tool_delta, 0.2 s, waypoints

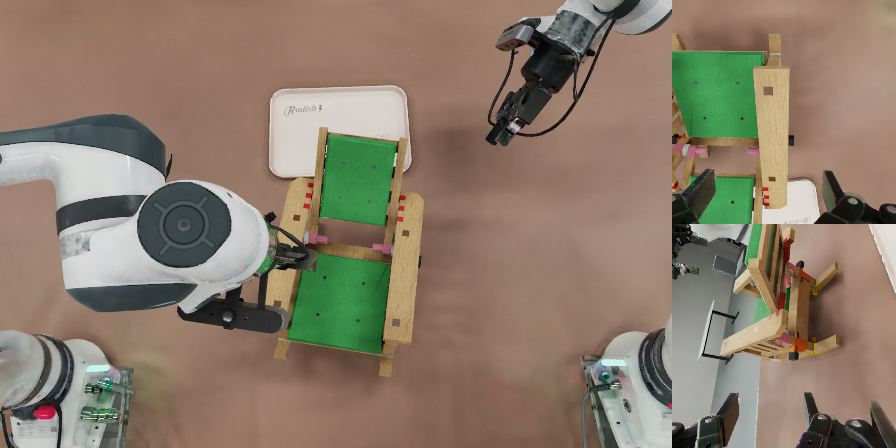R 263 815 458, -56 42 -71, -3 85 53, 55. L -116 725 222, 4 97 22, -99 0 15, 84. Camera 1034, -2 94 35, 100 2 0

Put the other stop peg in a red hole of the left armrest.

R500500500500500500501 L499494502500501500501
